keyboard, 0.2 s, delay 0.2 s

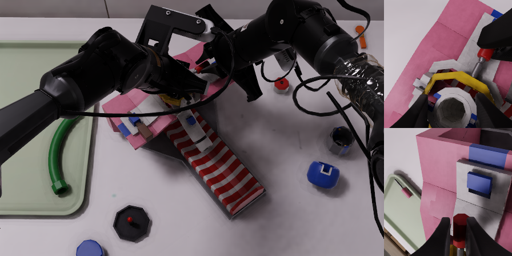R 12 717 457, -53 82 21, 51 51 -69, 11. L -47 695 425, 23 87 43, 93 -5 -38, 34. Camera 864, -1 90 43, 100 1 0

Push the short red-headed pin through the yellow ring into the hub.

R> a2 s2 x11 L> x10
